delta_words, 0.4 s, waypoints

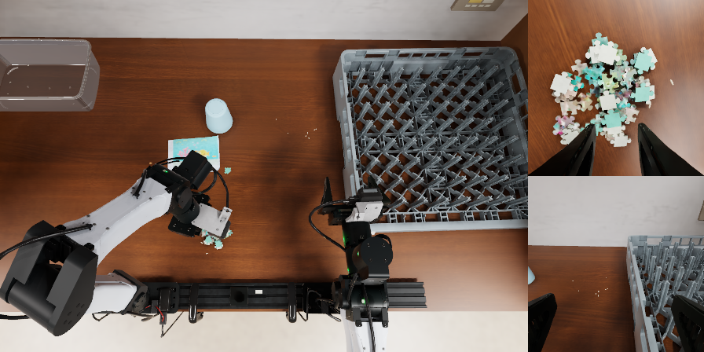R 195 709 214, -5 9 99, 100 2 5, 94. L -150 847 141, 15 97 -18, -32 -12 -94, 35. Camera 885, 1 95 30, 100 -1 0

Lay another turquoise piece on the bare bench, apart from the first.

R right 0 L right 2 down 6 cw 1 tipright 3 open 1
